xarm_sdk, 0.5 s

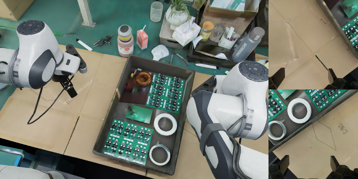R 379 -257 242, 0 -3 -100, 79 -61 2, 85. L 382 312 242, 0 0 -100, -64 -77 0, 88. Camera 76 -46 974, 45 11 -89, 25 -97 0
right.set_servo_cartesian([378.7, -257.0, 241.7, 179.1, 1.3, 52.2])
right.set_gripper_position(824)
left.set_servo_cartesian([382.4, 312.4, 242.1, -179.9, 0.0, -39.8])
left.set_gripper_position(849)

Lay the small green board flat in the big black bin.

right.set_servo_cartesian([365.3, -257.7, 242.8, 180.2, 0.1, 52.1])
left.set_servo_cartesian([382.4, 312.4, 242.1, -180.0, 0.1, -39.8])
left.set_gripper_position(847)
